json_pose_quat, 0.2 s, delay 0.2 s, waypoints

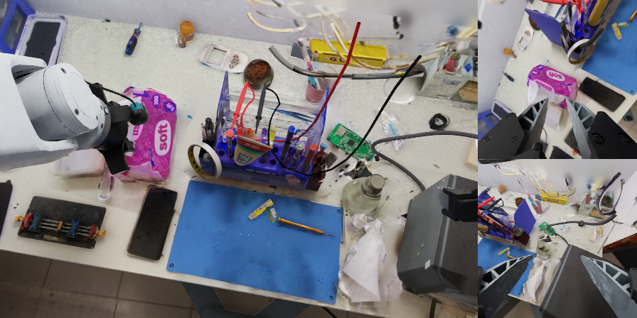R 352 -305 264, 54 13 -83, 25 -97 1, 82. L 367 253 205, 36 0 -93, -81 -49 -32, 30. Camera 121 2 790, 38 7 -92, 18 -98 0
{"right": {"position": [0.352, -0.305, 0.264], "rotation": [0.032, -0.949, -0.123, -0.289], "gripper": 0.082}, "left": {"position": [0.367, 0.253, 0.205], "rotation": [0.094, -0.847, 0.498, -0.160], "gripper": 0.030}}

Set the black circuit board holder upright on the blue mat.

{"left": {"position": [0.345, 0.320, 0.135], "rotation": [0.107, -0.806, 0.570, -0.116]}}
